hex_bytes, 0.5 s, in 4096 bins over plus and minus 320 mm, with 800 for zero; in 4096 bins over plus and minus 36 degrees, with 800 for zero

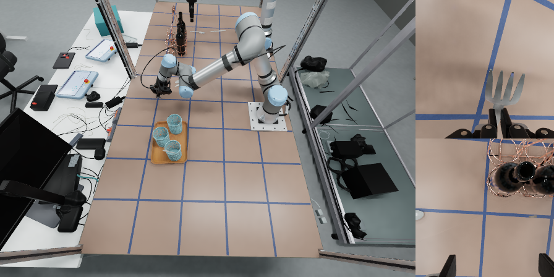R -88 701 1383, -3 100 4, -5 -4 100, 88. L -299 916 836, -39 92 3, -90 -37 -23, 10. Camera 1026, 4 87 49, 100 -4 0

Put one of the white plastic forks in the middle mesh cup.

800800800800800800000B3F89F7089A0974ADFFFC
